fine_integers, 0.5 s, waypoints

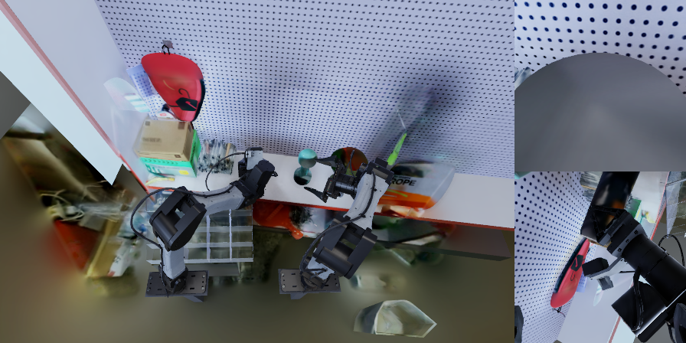R 284 -239 586, 53 77 -35, -84 40 -38, 97. L 416 -39 483, 93 5 -37, 4 -100 -2, 66. Camera -155 -42 1314, 53 -1 -85, -2 -100 0
28412,-23899,58602,-12471,14974,3702,9665,41575,-3875,48315,-25689,-293,-17333,6646

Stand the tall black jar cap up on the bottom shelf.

28418,-23904,58617,-12474,14961,3689,9744,34954,-10132,58473,-28090,-4252,-20603,2631
